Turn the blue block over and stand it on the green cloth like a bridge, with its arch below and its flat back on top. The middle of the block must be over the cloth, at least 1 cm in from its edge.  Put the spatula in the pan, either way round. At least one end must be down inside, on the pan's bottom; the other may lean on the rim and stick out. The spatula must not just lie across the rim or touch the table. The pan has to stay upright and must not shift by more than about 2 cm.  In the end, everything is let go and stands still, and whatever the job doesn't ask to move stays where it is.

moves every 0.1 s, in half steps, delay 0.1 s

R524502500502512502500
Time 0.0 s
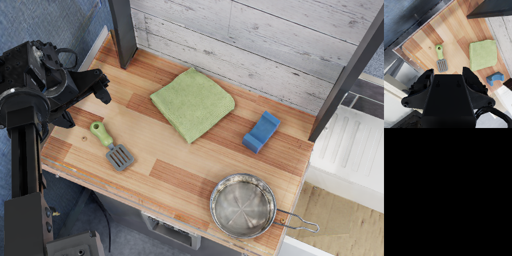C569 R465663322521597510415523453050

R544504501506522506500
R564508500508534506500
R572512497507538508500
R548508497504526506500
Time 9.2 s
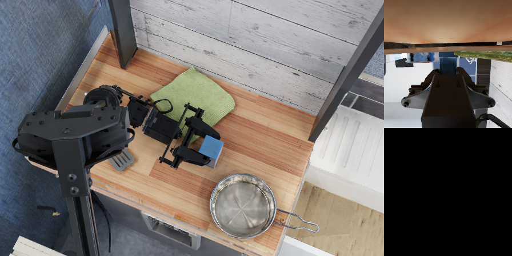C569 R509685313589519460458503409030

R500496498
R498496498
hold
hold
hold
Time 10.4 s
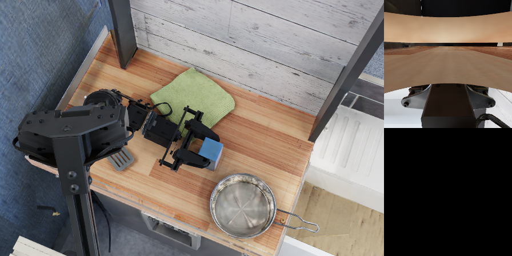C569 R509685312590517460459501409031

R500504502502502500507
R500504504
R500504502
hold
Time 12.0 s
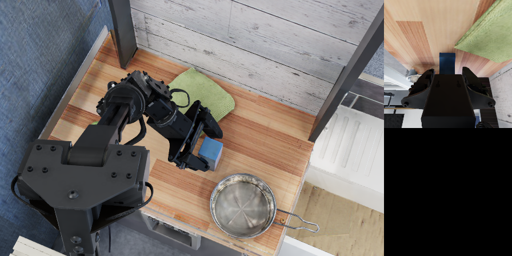C569 R508687313555579475460499408049

R506496496518502535500
R506496496518504535500
R508496497516504535500
R508496497516504533500
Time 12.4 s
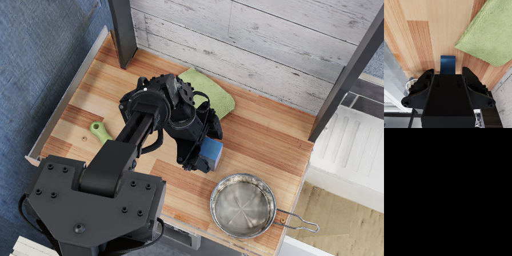C569 R508687313531594484461497408049

R510498497518504533500
R510498497518504533500
R510498497518506533500
R508500497516506535500
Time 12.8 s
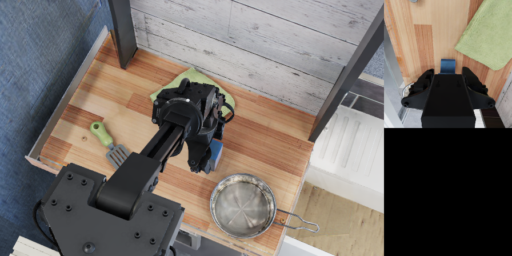C569 R507687313505600495461498408049

R508500497516506535500
R510500497516506533500
R510500497516504533500
R508498497516504535500
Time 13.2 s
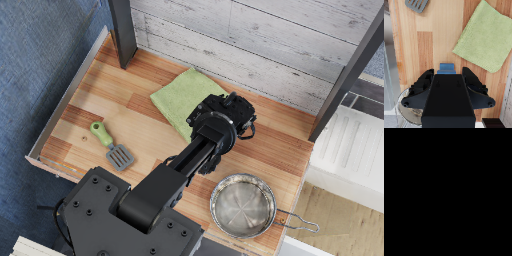C569 R507686314481598509461501408049

R506502494514504537500
R508504497514504535500
R510502501516504535500
R510500501516504535500
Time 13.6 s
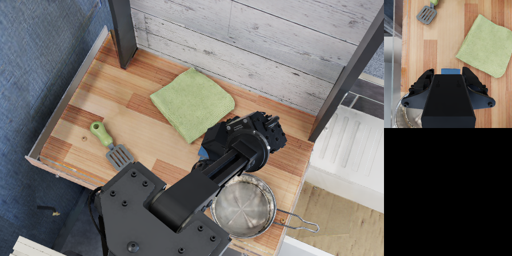C569 R507687312455587518461499408049

R510500501509504521500
R510500501502504506500
R506498504
R504498504
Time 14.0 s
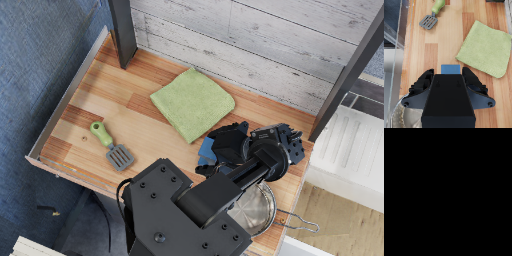C569 R507687312448582521460498409049

R504496504
R504496504
R504498502
hold
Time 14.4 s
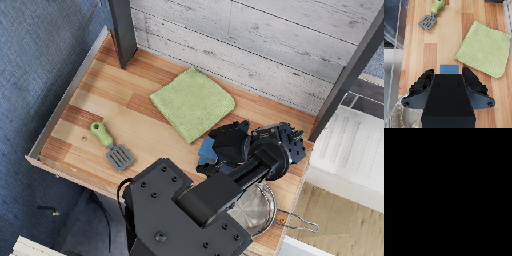C569 R508687313448582522459498409049

hold
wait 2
R500500500500498500460
R498500500500498500460
R500500500500500500465
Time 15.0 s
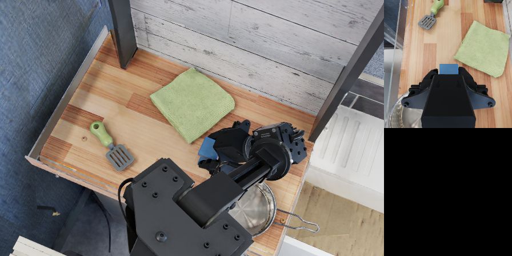C569 R508687313447582522459498409030

R498502498500500500471
R498502498500500498471
R500502500500500498471
R498486504497496488490
R496476506494494476490
